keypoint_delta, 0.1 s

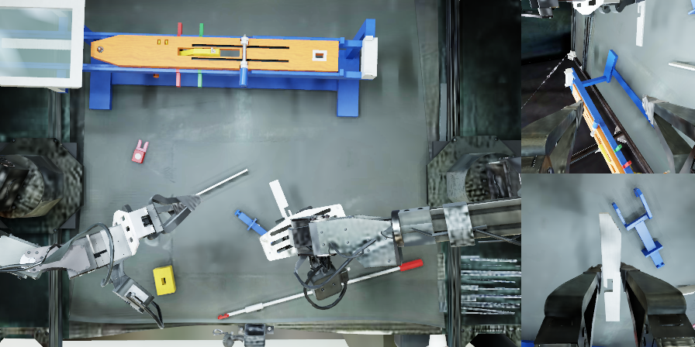R 62 746 -87, -10 99 -7, -93 -12 -35, 16. L -112 597 -39, 82 51 27, -46 86 -22, 60. Camera 839, 0 100 2, 100 0 0

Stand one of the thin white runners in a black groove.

R493471509464496480492496497 L500500500498504499502496501
